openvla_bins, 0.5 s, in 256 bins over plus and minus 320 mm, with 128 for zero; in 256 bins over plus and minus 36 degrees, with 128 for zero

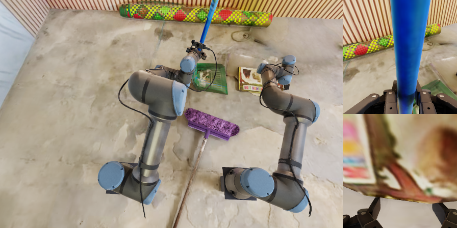R 922 -237 1391, 41 41 81, 10 -91 41, 88. L 185 -424 1133, 35 -55 76, 89 44 -9, 29. Camera 1183, 0 -40 -92

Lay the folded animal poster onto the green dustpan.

122 124 129 128 125 124 255 128 128 128 128 128 128 0
